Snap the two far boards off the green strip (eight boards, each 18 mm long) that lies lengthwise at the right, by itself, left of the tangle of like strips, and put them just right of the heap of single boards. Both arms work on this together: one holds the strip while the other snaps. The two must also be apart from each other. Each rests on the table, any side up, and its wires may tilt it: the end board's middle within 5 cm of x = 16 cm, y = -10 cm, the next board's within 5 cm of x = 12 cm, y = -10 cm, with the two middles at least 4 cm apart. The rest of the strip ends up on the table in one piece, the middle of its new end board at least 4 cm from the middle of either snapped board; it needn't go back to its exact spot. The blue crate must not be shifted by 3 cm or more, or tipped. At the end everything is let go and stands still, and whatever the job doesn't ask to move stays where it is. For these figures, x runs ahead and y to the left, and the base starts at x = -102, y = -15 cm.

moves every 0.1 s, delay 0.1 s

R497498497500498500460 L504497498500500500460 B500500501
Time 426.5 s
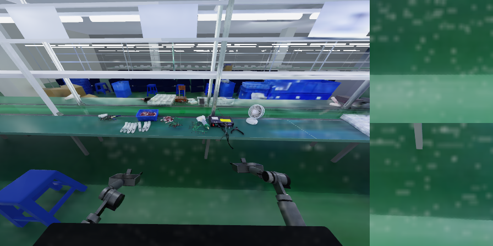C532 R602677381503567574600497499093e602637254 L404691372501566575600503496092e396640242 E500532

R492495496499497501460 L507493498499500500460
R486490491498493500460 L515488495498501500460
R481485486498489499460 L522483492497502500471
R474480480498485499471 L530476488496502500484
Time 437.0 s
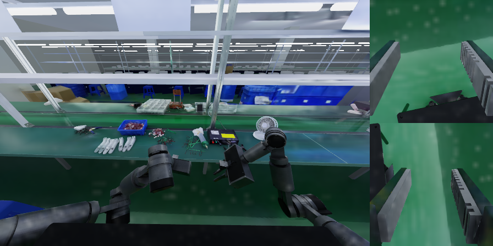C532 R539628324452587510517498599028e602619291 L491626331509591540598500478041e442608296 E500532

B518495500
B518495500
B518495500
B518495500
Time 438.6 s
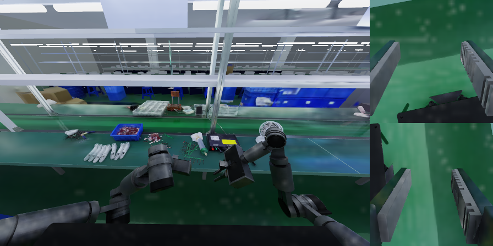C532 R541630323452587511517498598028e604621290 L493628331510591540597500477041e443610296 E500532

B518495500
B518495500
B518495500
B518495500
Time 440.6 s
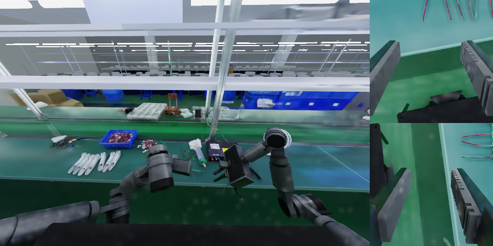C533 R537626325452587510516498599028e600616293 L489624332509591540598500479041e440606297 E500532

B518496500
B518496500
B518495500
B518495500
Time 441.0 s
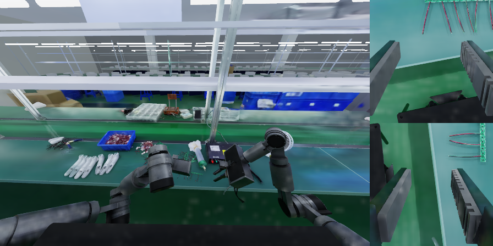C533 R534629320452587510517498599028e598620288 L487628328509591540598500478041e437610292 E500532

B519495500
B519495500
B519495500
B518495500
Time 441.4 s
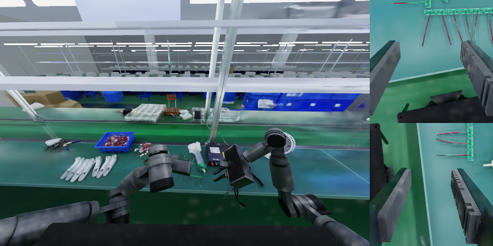C532 R538625324452587510517498598028e601616291 L491623332510591540597500478041e441606296 E500532

B518495500
B518495500
B518495500
B518495500
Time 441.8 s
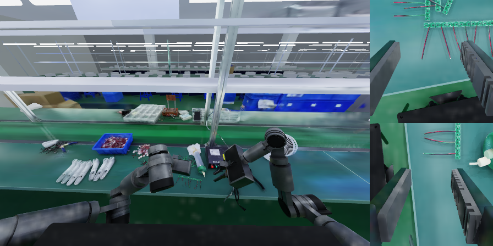C532 R533626324452587510517498599028e596617291 L485624331509591540598500478041e435607296 E500532

B518495500
B518495500
B518496500
B518496500
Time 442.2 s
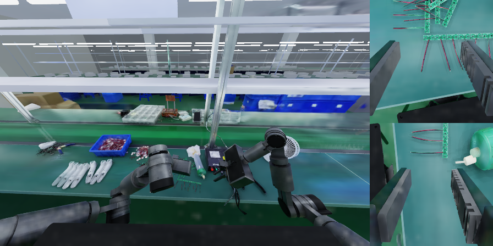C532 R537627323452587511517498598028e600618290 L489625331510591540597500477041e440607296 E500532

B518496500
B518495500
B518495500
B518495500
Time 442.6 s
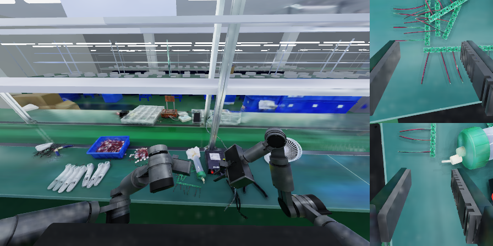C533 R538628323452587510517498598028e601619290 L490626331510591540597500478041e440609296 E500532

B518495500
B518495500
B518495500
B518495500
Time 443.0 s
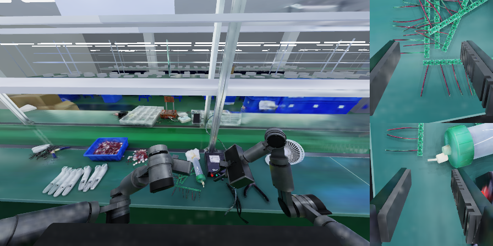C532 R538627320452587510517498599028e601618288 L490625328509591540598500478041e441608292 E500532

B518495500
B518495500
B518495500
B518495500
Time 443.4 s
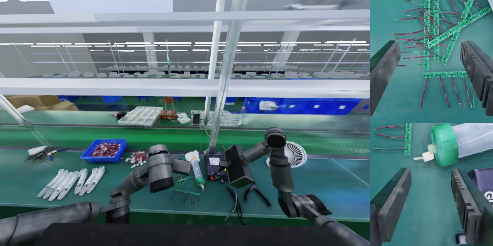C532 R538629324452587510516498599028e601619292 L490627331509591540598500478041e441609296 E500532

B518496500
B518496500
B518496500
B518495500
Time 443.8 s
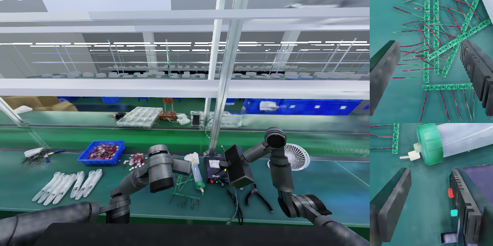C533 R538630324452587510516498599028e601621292 L490628330509591540598500479041e441611294 E500532

B518495500
B518495500
B519495500
B519495500
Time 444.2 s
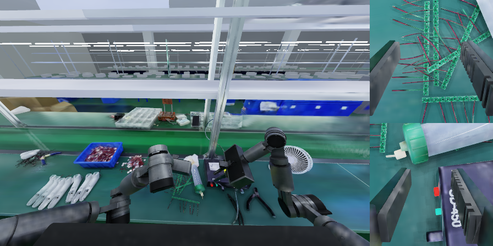C532 R544630322452587510516498599028e607621290 L496628329509591540598500479041e447610293 E500532

B519495500
B518495500
B518495500
B518495500
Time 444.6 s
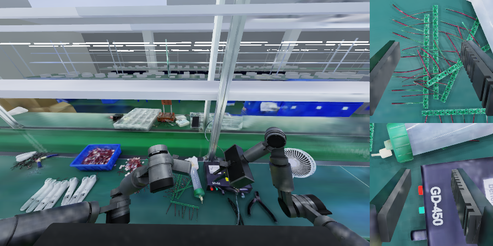C532 R540625324452587510516498599028e604616291 L492623331509591540598500479041e443605294 E500532

B513496500
B508498500
hold
hold
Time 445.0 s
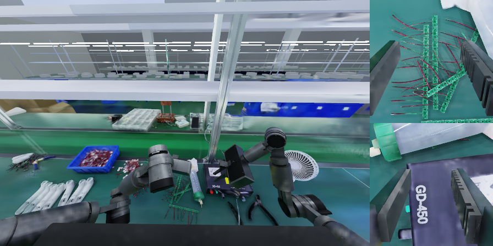C532 R537630324452587510517498599028e601621291 L490628331509591540598500478041e440611296 E500532

hold
hold
L500504503497500500478
L501508505495500501478
L504516511491500502487
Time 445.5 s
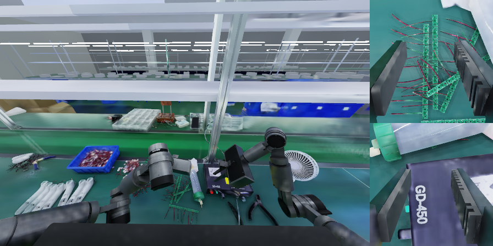C532 R537630324452587510517498599028e601621291 L490629332509592538598499478028e440610296 E500532

L506522515487500502500
L506527518485500503500e508490504
L506532520484500504500e509484507
L507533519484500503500
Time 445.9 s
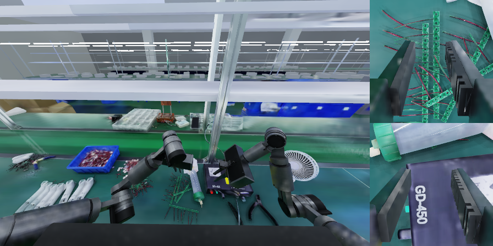C532 R537630324452587510517498599028e601621291 L491640339504598519598500478021e442607298 E500532

L507531517485500502500
L505527512490499502500
L503524508494499501500
L502517504
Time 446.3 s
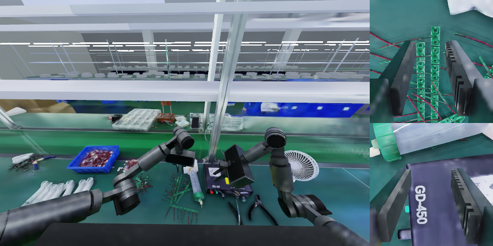C532 R539625324452587510517498599028e603616291 L496648345500600501598500479021e446594302 E500532

L501510501
L500505500e495499503
Le495498504
hold
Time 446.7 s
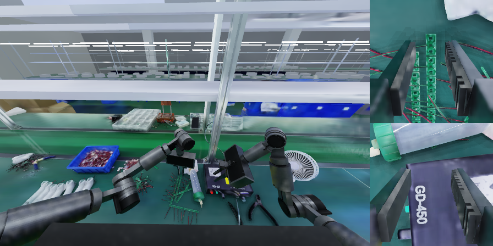C532 R539625324452587510517498599028e603616291 L496652345501600499598499478021e446594302 E500532

hold
hold
L501501500
L501503500
L501503501
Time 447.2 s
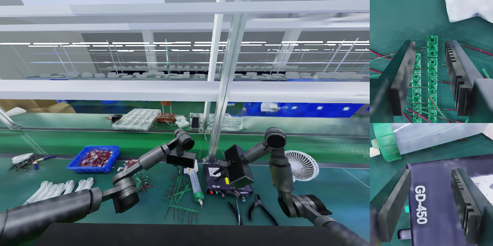C532 R539625324452587510517498599028e603616291 L496652346501600500598499478021e445593303 E500532

L501504501
L501504501
L502503501
L501502500
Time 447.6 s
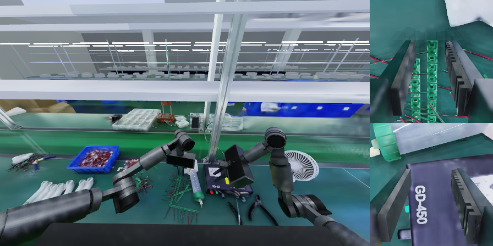C532 R539625324452587510517498599028e603616291 L497653346501600499598499479021e445593303 E500532

L500502500e495498504
L500503500e495498504
L500503501
L501503500
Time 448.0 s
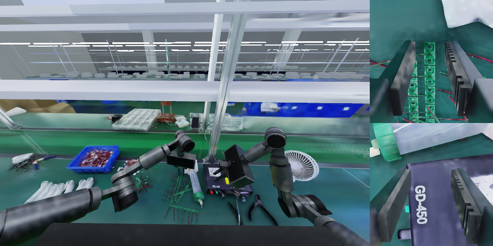C532 R539625324452587510517498599028e603616291 L497654346501600500598499478021e445593304 E500532

L500504500
L500504500
L500503500
L500503500
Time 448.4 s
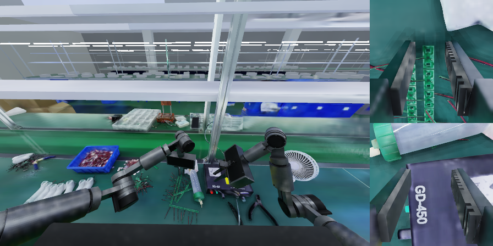C532 R539625324452587510517498599028e603616291 L497655346501600500598499478021e444593304 E500532

L500503500
L500503500
L500504500
L500504500
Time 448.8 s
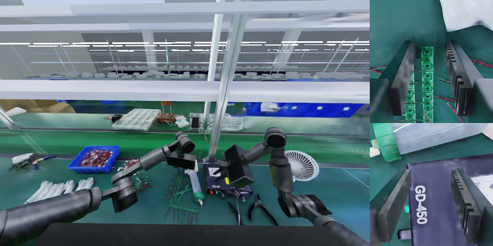C532 R539625324452587510517498599028e603616291 L497656346501600499598499478021e444593303 E500532

L500500500
L500500500
L500500500
L500499499
L500499499
hold
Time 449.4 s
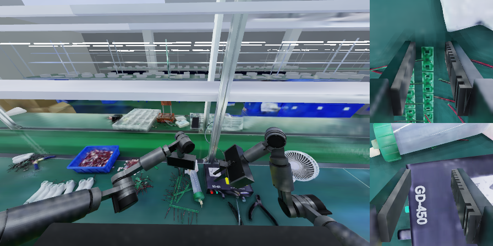C532 R539625324452587510517498599028e603616291 L497656346501600500598499478020e444594303 E500532

hold
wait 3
L500500500500500500480
L500500500500500500480
L500501500500500500489
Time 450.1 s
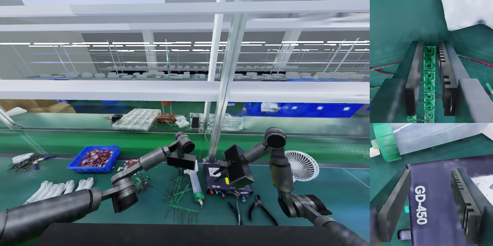C532 R539625324452587510517498599028e603616291 L497656346501600500598499478009e444594303 E500532

L500500500500500500493
L500500500500500500494
L500500500500500500494
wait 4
L499500501
L499500503501499500494
L499499503501498500494
L498499503
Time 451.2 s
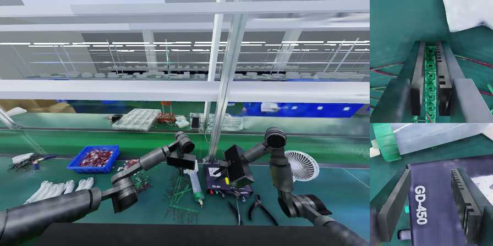C532 R539625324452587510517498599028e603616291 L497656346501600500598499479007e444594303 E500532

L498499504501498500494
L498499504
L498499503501498500493
L498499504
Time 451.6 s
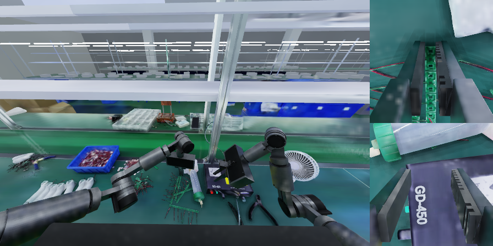C532 R539625324452587510517498599028e603616291 L496656347501600501598499481008e444594303 E500532

L498499504501498500493
L498499504
L498499503
L499499503501498500493
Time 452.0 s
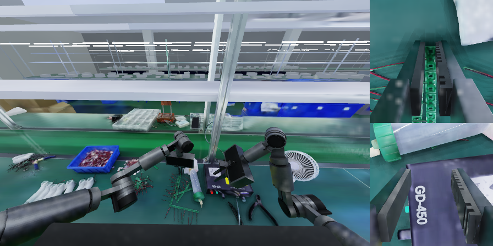C532 R539625324452587510517498599028e603616291 L496656349501600502599500484008e443594304 E500532

L498499504
L498499504501498500493e496497504
L499499504
L498499504501499500493
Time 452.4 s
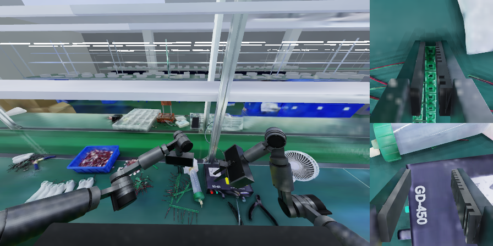C532 R539625324452587510517498599028e603616291 L495656350500600503599500487008e443593304 E500532

L498499503501498500493
L498499503
L499499504500498500493
L498499504
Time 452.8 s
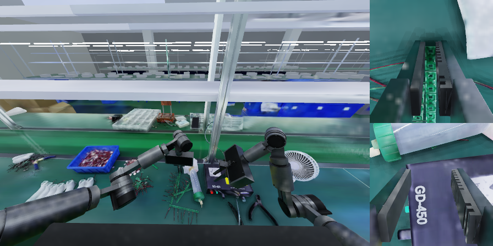C532 R539625324452587510517498599028e603616291 L494655352501600504599500489008e442593305 E500532

L498499503501498500493
L499499503
L498499503501499500493
L498499503501499500493
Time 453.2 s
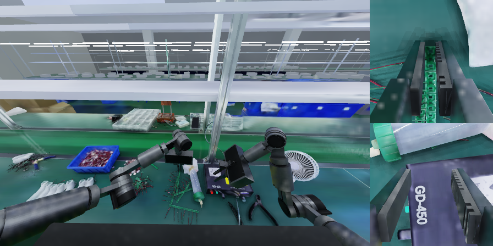C532 R539625324452587510517498599028e603616291 L494655353501600505600500491008e442592305 E500532

L498499504501498500493
L499499504
L498499504501498500493
L498499504
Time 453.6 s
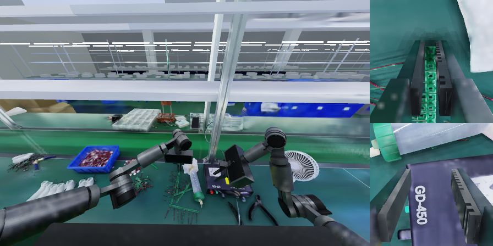C532 R539625324452587510517498599028e603616291 L493655354501600506600500493008e441592305 E500532

L498499503501498500493
L499499503
L498499504501498500493
L498499504
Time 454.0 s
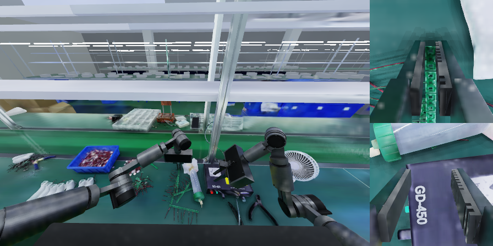C532 R539625324452587510517498599028e603616291 L493654356500600508600500496008e441592306 E500532

L498499504501499500493
L499499503501498500493
L499499503
L499499503
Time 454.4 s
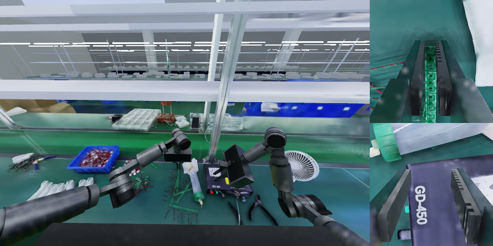C532 R539625324452587510517498599028e603616291 L492654357500600509600500498008e441592306 E500532

L499499502
hold
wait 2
L500497500499499500493
L500495500498499500493
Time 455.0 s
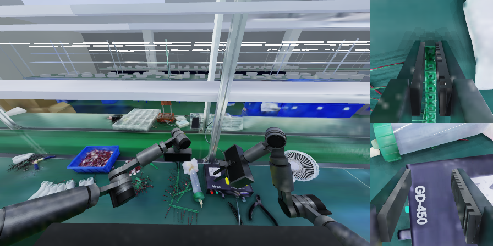C532 R539625324452587510517498599028e603616291 L492653358500600509600500499008e441591306 E500532

L497492499496501500493
L494490497494503500493
L488491495495504500493
L483493494497505500493
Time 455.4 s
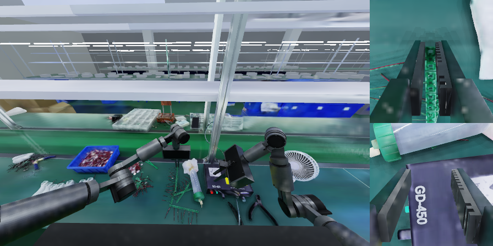C532 R539625324452587510517498599028e603616291 L490650357500600503600500497008e441588308 E500532

L479498493498506500493
L477501492499507500493
L477505492500507500493
L479508493500506500493
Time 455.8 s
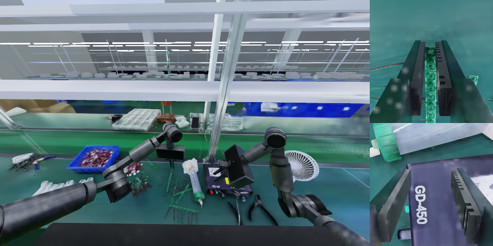C532 R539625324452587510517498599028e603616291 L481649354500600501599500487008e434592308 E500532

L485511495500504500493
L490513496500503500493
L496512498
L499512499
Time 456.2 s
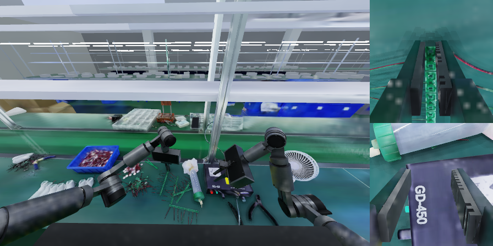C532 R539625324452587510517498599028e603616291 L476653352500600501598500481008e428598307 E500532

L500508500
L500505500
L500503500500500500514
L500501500500500500514
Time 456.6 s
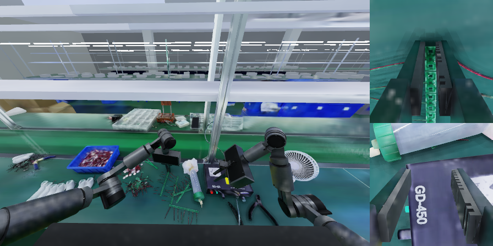C532 R539625324452587510517498599028e603616291 L476656352501600501598499481010e428599306 E500532

L499500500500500500509
hold
hold
hold
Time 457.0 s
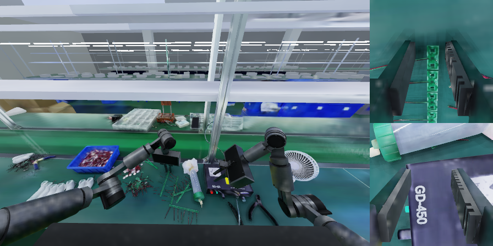C532 R539625324452587510517498599028e603616291 L476656352501600501598499481021e427599306 E500532

L500498499
L500495498
L498492489
L497490482
L495492474
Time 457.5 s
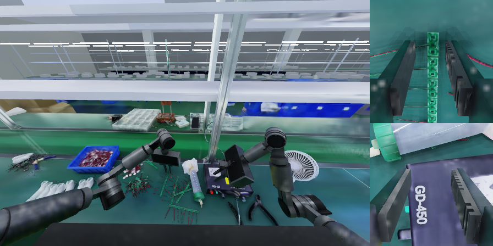C532 R539625324452587510517498599028e603616291 L475654349501600501598500481021e427601305 E500532

L494494469
L494498469
L494501471
L495502479
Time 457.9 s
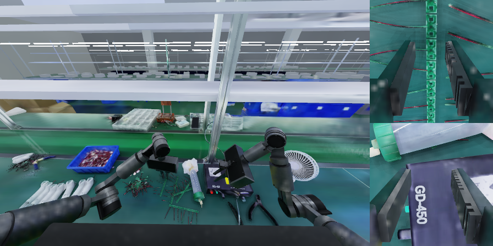C532 R539625324452587510517498599028e603616291 L473651337501600501598499481021e425607301 E500532

L497501486
L499500493
L500501498
hold
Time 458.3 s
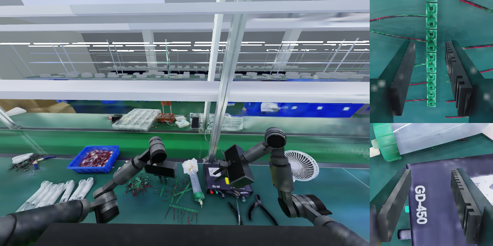C532 R539625324452587510517498599028e603616291 L472652332501600500598499481021e424610299 E500532

hold
L499501500
L500503499
L500504499
L500504500
L500503500
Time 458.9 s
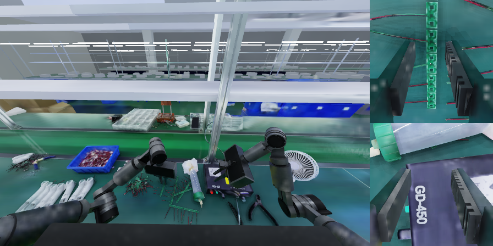C532 R539625324452587510517498599028e603616291 L472653332501600500598499481021e423611298 E500532

L500503500499500500500
L500504500
L500504500
L500503500
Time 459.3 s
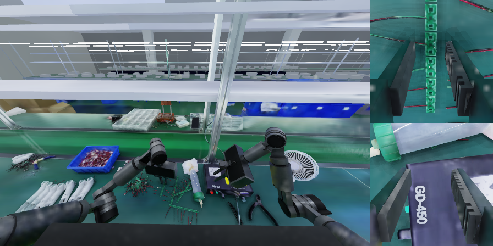C532 R539625324452587510517498599028e603616291 L472654332501600500598499481021e423611298 E500532

L500503500e504504496
L500504500e504504495
L500504499
L500503500
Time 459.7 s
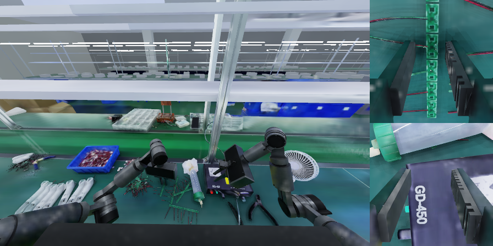C532 R539625324452587510517498599028e603616291 L472656332501600500598499481021e424612297 E500532

L500503500
L500503500
L500503500
L500503500
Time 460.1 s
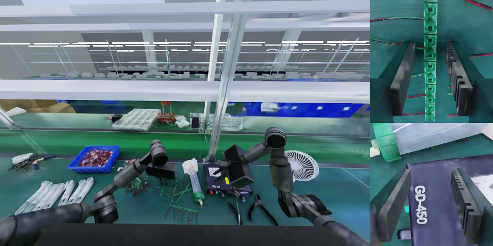C532 R539625324452587510517498599028e603616291 L472656332501600500598499481021e424613296 E500532

L500500500
L500500500
L500500499
L500499499
L500498500
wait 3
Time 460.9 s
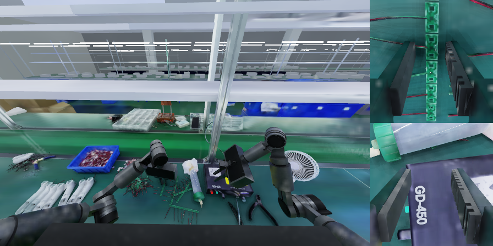C532 R539625324452587510517498599028e603616291 L472656332501600500598499481021e424613296 E500532

L500501500
hold
L500501500500500500479
L500501500500500500479
L500500500500500500489
L500500500500500500493
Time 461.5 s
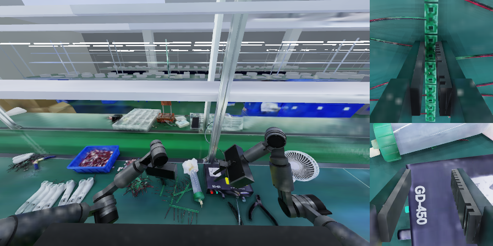C532 R539625324452587510517498599028e603616291 L472656332501600500598499481008e424613296 E500532

L500500500500500500493
L500500500500500500493
L500497500
L500494500
R498500500 L499489500
R497500499 L499485500500502500493
R488500498 L496483498501507498493
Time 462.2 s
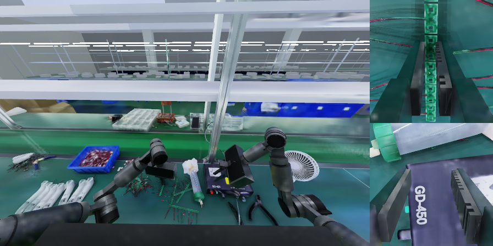C532 R539625324452587510517498599028e602616292 L471654332500600500598500481008e424612297 E500532

R479501498500499500500 L493482496502512497493
R467502497499497500500 L488486495504519496493
R458502496 L486489494504524495493
R448502495500497500500 L482494492505529494493
